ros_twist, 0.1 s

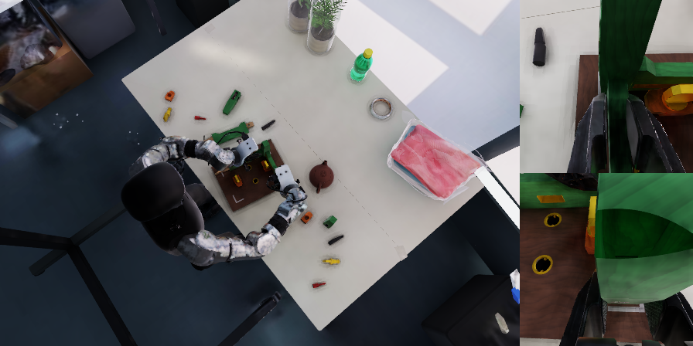R 349 -59 30, 16 78 -60, 98 -20 0, 26. L 341 42 47, 79 -15 -60, -19 -98 0, 14. Camera 107 -282 1257, 15 21 -97, 79 -61 -1

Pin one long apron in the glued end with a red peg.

right_twist: {linear: {x: 0.000, y: 0.000, z: 0.000}, angular: {x: -0.01, y: -0.01, z: -0.03}}
right_gripper: {position: 0.000}
left_twist: {linear: {x: 0.007, y: -0.004, z: 0.002}, angular: {x: 0.00, y: 0.00, z: 0.00}}
left_gripper: {position: 0.000}
